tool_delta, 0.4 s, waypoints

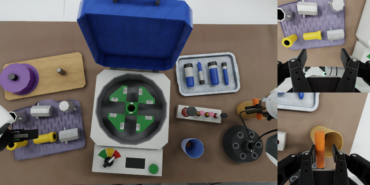R 494 695 48, 34 94 3, 93 -34 14, 42. L -349 580 -43, 0 100 0, 100 0 6, 68. Camera 851, 2 99 16, 100 -2 0

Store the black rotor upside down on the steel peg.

R498502489500500499507 L500500500500500500501
